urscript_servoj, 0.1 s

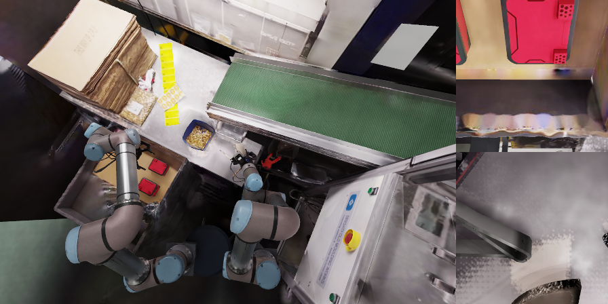R joints 83 -56 130 -206 -73 -17, 613 -87 773, 68 21 -70, -29 96 0, 46. L joints 110 -60 78 -71 -122 146, 496 398 929, -30 -68 -67, 91 -41 0, 87. Camera 274 -37 2114, 24 2 -97, 6 -100 -1
servoj([1.4490, -0.9793, 2.2692, -3.5959, -1.2802, -0.2944]) # right
rq_move(120) # right
servoj([1.9199, -1.0543, 1.3657, -1.2305, -2.1359, 2.5514]) # left
rq_move(1) # left

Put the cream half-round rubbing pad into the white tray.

servoj([1.6120, -1.0399, 2.2226, -3.6042, -1.5397, -0.0425]) # right
rq_move(239) # right
rq_move(0) # left
